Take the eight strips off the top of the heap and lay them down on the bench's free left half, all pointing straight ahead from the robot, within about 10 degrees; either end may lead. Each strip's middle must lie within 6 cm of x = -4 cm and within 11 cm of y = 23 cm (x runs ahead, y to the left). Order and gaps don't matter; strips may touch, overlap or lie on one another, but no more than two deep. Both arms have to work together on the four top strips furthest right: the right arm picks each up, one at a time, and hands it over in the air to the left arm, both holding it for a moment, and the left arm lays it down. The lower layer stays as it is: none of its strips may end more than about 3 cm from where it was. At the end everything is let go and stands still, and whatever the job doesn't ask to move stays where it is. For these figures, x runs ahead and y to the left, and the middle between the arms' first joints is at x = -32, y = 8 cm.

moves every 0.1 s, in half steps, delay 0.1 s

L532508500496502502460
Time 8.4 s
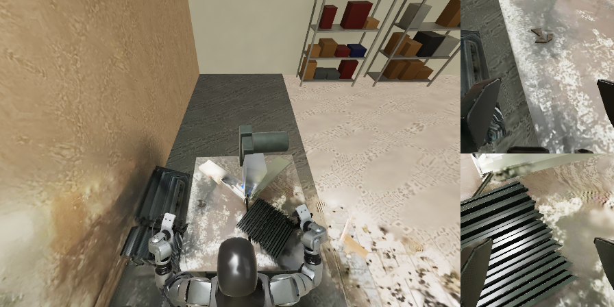C549 R566719343469562572592501539082e571713278 L427721337529560575594495468082e426716272

L564516498494506502460
L606528498492516506460
L578520496490508507476
L598522495486510507488e474460503
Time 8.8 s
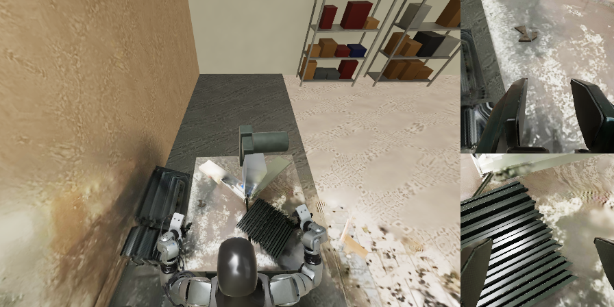C549 R566719343469562572592501539082e571713278 L438725337531562572593496464032e428717275

L630524493480514507500e484462529
L674532490478520503500
L698538489478526503500
L694544487478528503500e530480580
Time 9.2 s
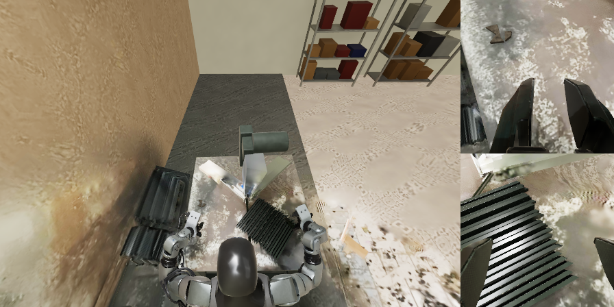C549 R566719343469562572592501539082e571713278 L456729339530569566591501458025e428714280

L676552496482524503500e550494579
L657556509488520505500
L650552532498518500500
L637550551508514502500
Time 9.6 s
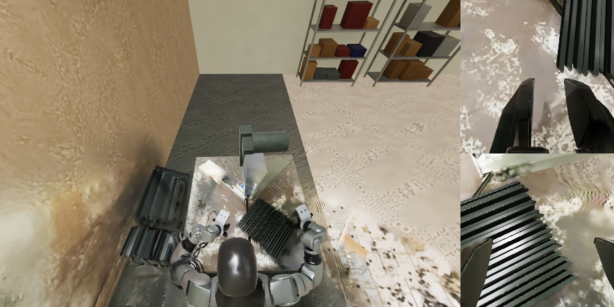C549 R566719343469562572592501539082e571713278 L489736339541573554582496443025e438714294

L617552558514512499500
L605556560518510499500
L567564544514506499500
L532568530510502501500
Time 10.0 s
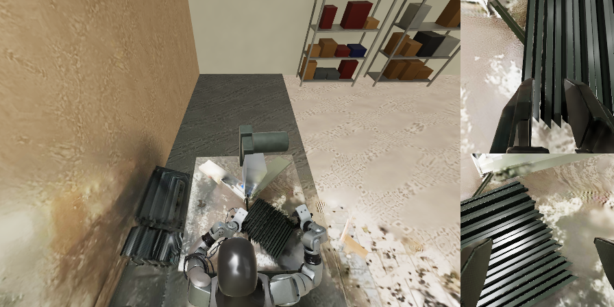C549 R566719343469562572592501539082e571713278 L510747347547570553577497436025e453718300

L509540518506502502500
L509512510506502500500
L510492505
L510488505
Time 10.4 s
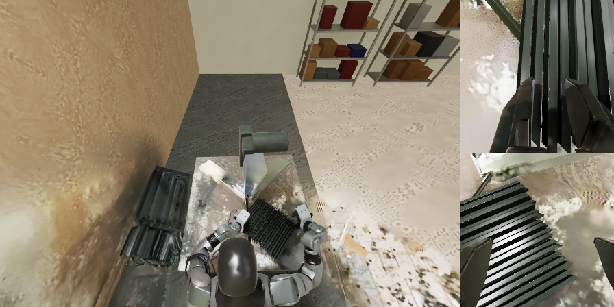C549 R566719343469562572592501539082e571713278 L512755349546570555577499437025e455720299

L508488504
L508488504
L508490502
L506492502
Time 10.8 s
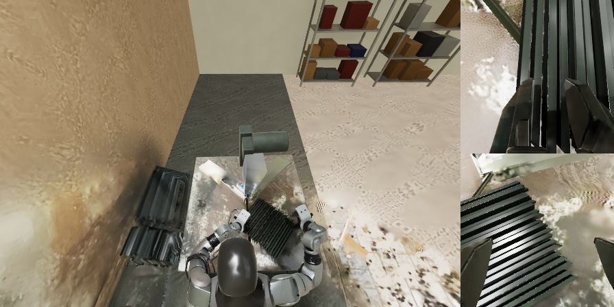C549 R566719343469562572592501539082e571713278 L512755349546569555577499436025e455720299

L504494502
L502494502
L502496502
hold
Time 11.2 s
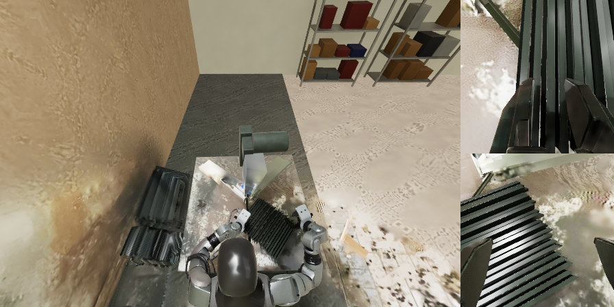C549 R566719343469562572592501539082e571713278 L513754349546569556577500436025e456719299

hold
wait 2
L498510502500502500500
L496520502500504500500
L496526502
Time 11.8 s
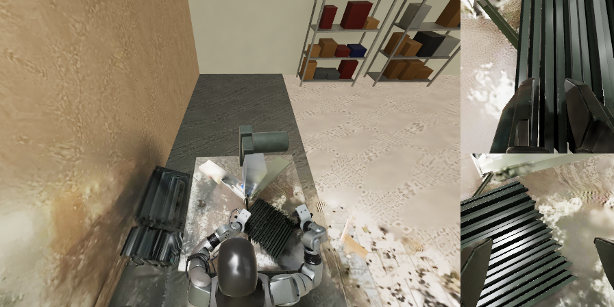C549 R566719343469562572592501539082e571713278 L513754350548568555576499435025e456719299

L494528500
L492524500
L492520498
L494514498
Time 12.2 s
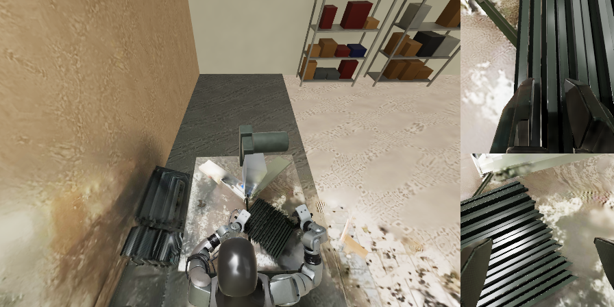C549 R566719343469562572592501539082e571713278 L513757350549568555575499434025e456720299

L496510498
L494510498
L496508498
L496508498
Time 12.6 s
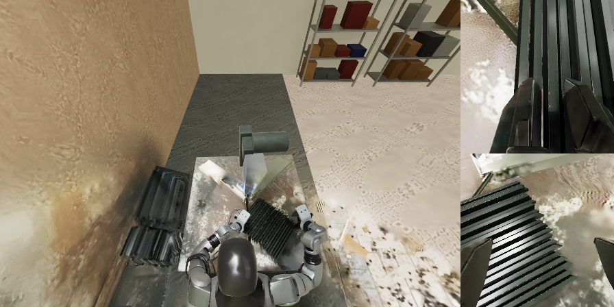C549 R566719343469562572592501539082e571713278 L513757350549568555575499434025e456720299

L496506498
L498504498
L498502498
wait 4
L500500500500502500481
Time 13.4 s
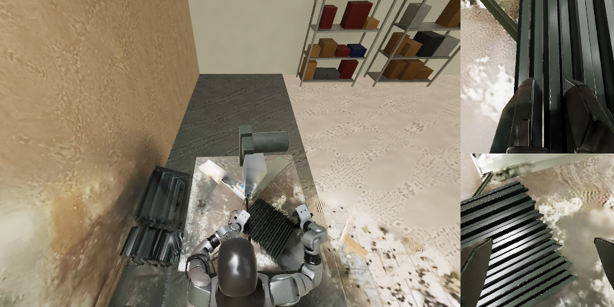C549 R566719343469562572592501539082e571713278 L512758350548569555575500434025e456720299

L500500500500502500481
L502500500500500500492
L502500500500500500494
L502500500500500500494
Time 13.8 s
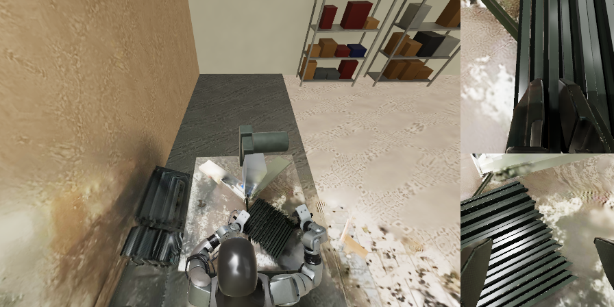C549 R566719343469562572592501539082e571713278 L512758350548569555575500434012e455720299

L502500500500500500494
L498472498
L496444496
L468436466500490498490
L435446439500478496490
L422464420500462494490
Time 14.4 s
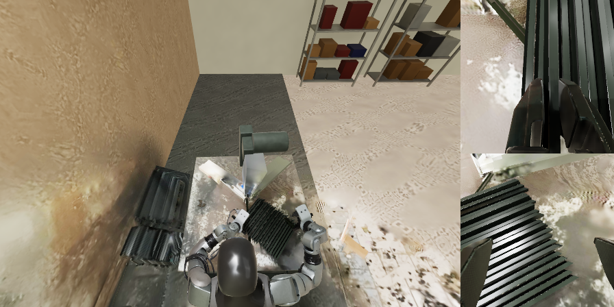C549 R566719343469562572592501539082e571713278 L508752347544570556578501438012e453720297

L422474422504452496490
L426482432504446496490
L429486440506444498490e503544410
L433494446504442498490e513540407
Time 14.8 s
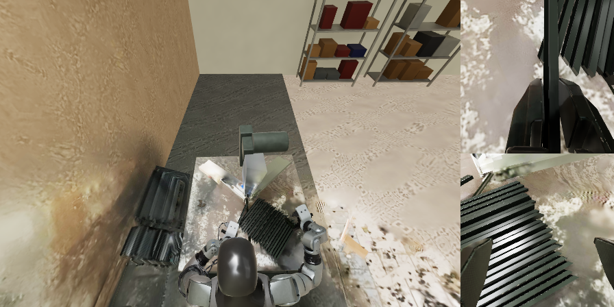C549 R566719343469562572592501539082e571713278 L494750332526570566593501462012e446728282

L433502448504440500490
L440524461506446502490
L456546470506454500490
L479550485506474500490
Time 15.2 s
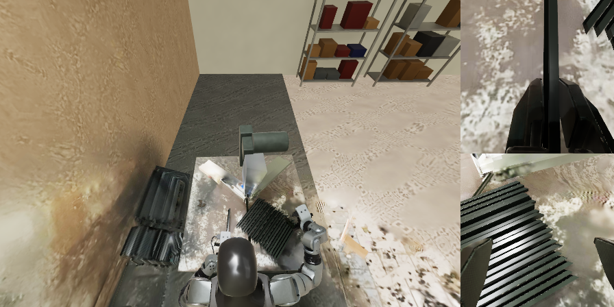C549 R566719343469562572592501539082e571713278 L483753323503570572600501495012e448733267

L494544494504488500490
L502528496
L502516494
L502508492
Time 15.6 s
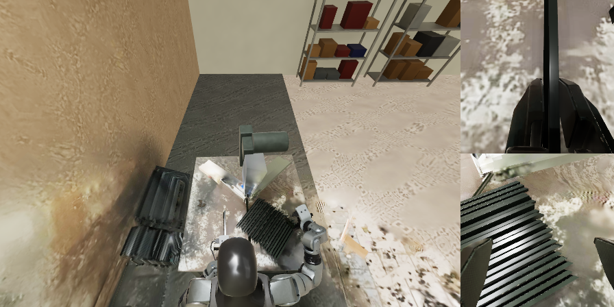C549 R566719343469562572592501539082e571713278 L481759323497567574600500504012e449734261

L502508492
L502506492
L501508490
L502506492
L500502496
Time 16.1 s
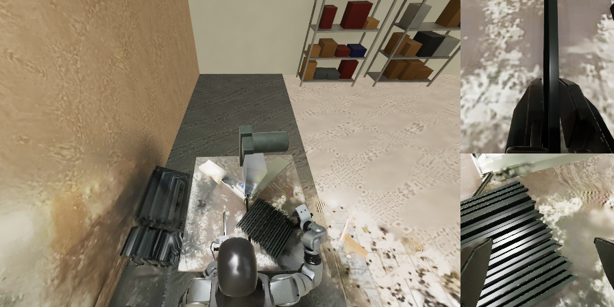C549 R566719343469562572592501539082e571713278 L482760322497568573600500504012e449734260

hold
hold
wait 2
L502500500500500500514
L502498500500500500506
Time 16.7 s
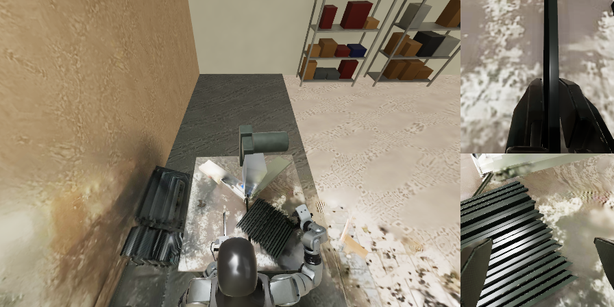C549 R566719343469562572592501539082e571713278 L481760322497568573600501504013e449734260

L502478500
L502458500
L529438516500522498500
L552432533500542500500
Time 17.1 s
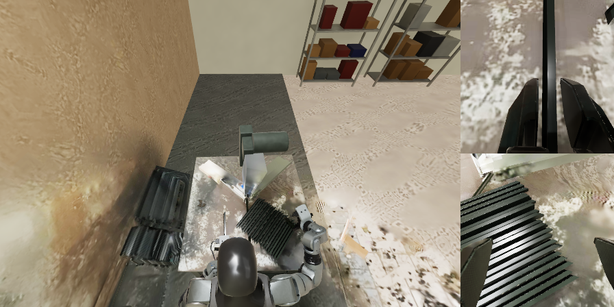C549 R566719343469562572592501539082e571713278 L482756322497567574600501502018e449734263

L577450546498558500500
L587474547494562500500e525484595
L591496551492562502506e525474591
L593502555492562502506
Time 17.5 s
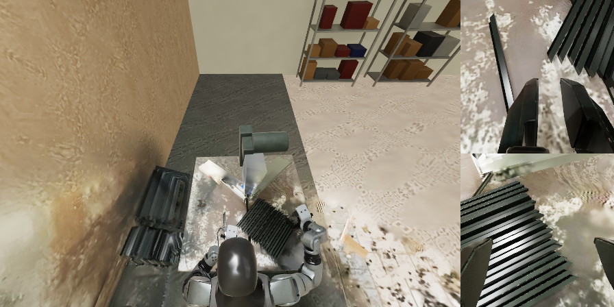C549 R566719343469562572592501539082e571713278 L496746331522566572595501469019e452731280

L595508561494558502500
L602516565494554502500
L573536554496534502500
L550550539498518500500
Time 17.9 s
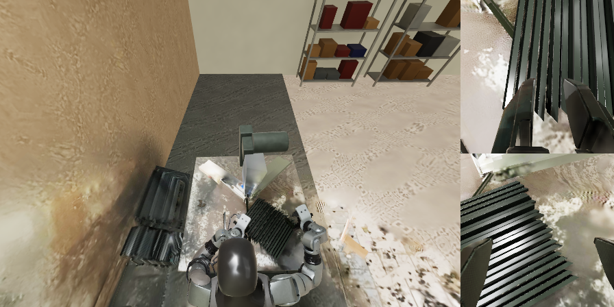C549 R566719343469562572592501539082e571713278 L513747342546568557578500437023e456724295

L521536523
L509508520
L503490514
L503488512
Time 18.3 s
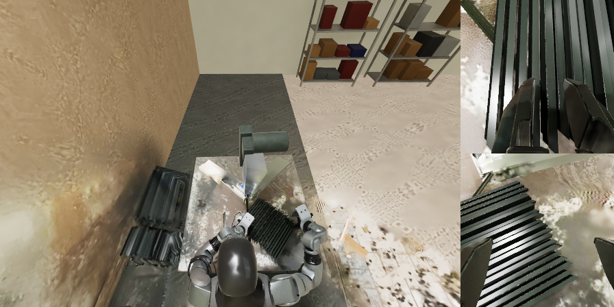C549 R566719343469562572592501539082e571713278 L517754344548570553574499433023e459722297

L503486512
L503486512
L501490510
L500494508
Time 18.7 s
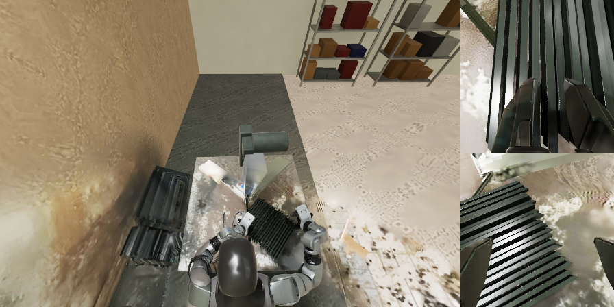C549 R566719343469562572592501539082e571713278 L517753345548569553574500433023e459722298

L500494506
hold
hold
hold
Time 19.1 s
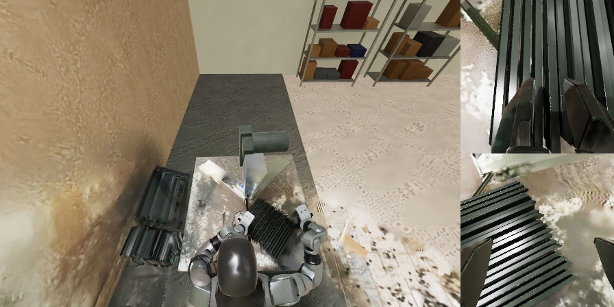C549 R566719343469562572592501539082e571713278 L517753345548569554575500434023e459722298

hold
L500512498
L500524498500498500500
L500532500
L500534498
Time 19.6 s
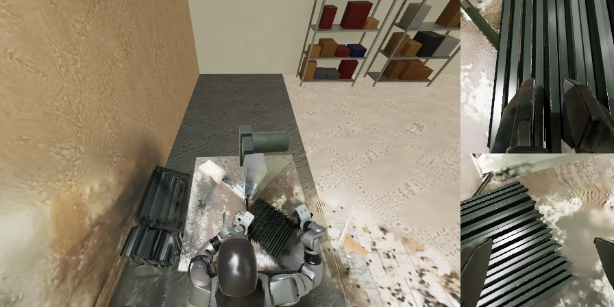C549 R566719343469562572592501539082e571713278 L517754346548568555575499434023e459722297

L500524498
L498518496
L500512496
L500510496
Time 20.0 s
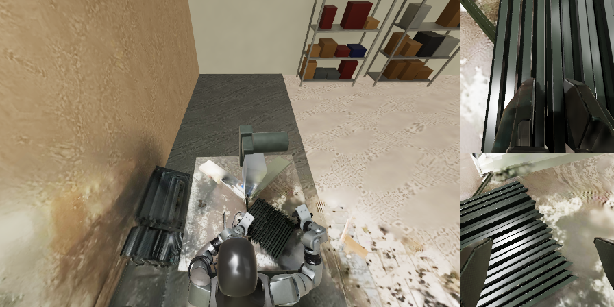C549 R566719343469562572592501539082e571713278 L517757346548568555576500435023e459723296

L498510496
L500506496
L500506496
L500506496
L500506496
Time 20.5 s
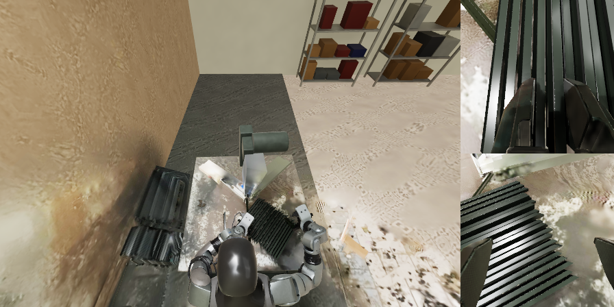C549 R566719343469562572592501539082e571713278 L517758346548568555576500435023e459723296

L500504498
hold
hold
hold
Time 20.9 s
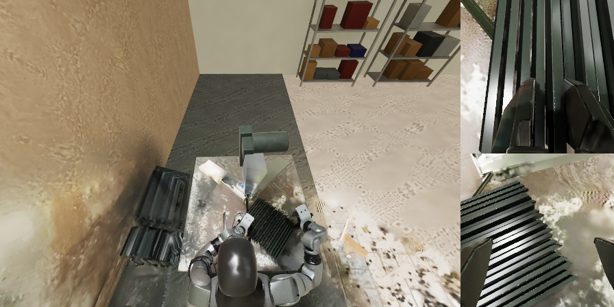C549 R566719343469562572592501539082e571713278 L517758346548569555576500434023e459723296

hold
L500500498500500500482
L500500500500500500482
L500500500500500500492
L500500500500500500494
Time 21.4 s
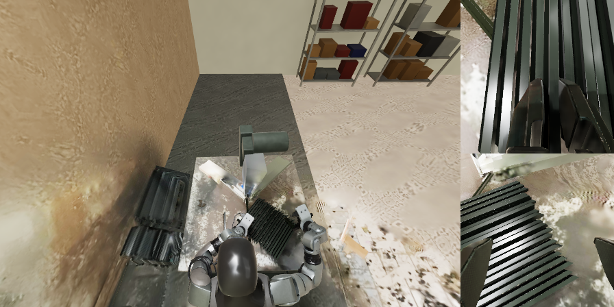C549 R566719343469562572592501539082e571713278 L517758346548568555576500434012e459723296

L500500500500500500494
L500500500500500500494
L496470498
L492442496
L454436472500490498490
L415448453500480498490
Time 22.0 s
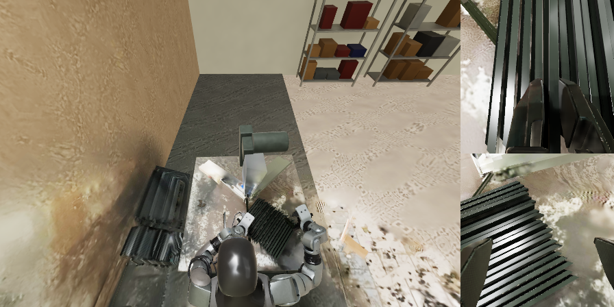C549 R566719343469562572592501539082e571713278 L516754345547569555576501435012e458723295

L390468436500464498490
L390472434504454496490
L395484440504446498490e480544399
L399486449506444498490e491534402
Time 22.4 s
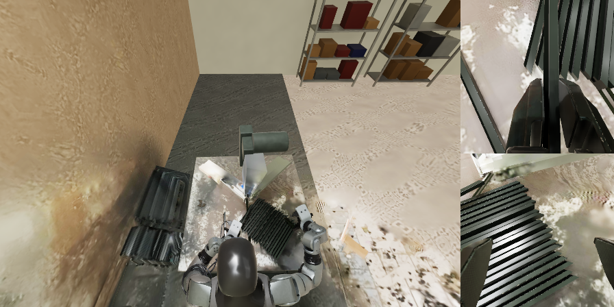C549 R566719343469562572592501539082e571713278 L497751333532570564589500455013e450729283

L405492455506442500490
L404500457506442500490
L422524466506448500490
L443544475506454500490
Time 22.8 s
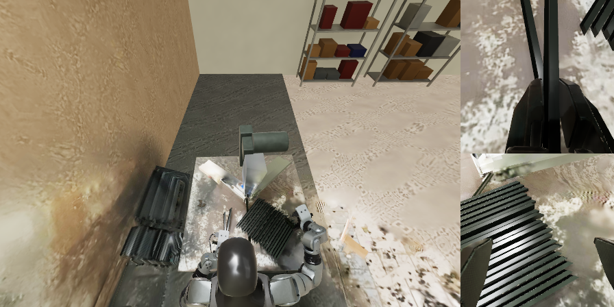C549 R566719343469562572592501539082e571713278 L481752324509570571599500488013e449734265

L469548490506474502490
L490546497502490502490
L502528500
L502516494
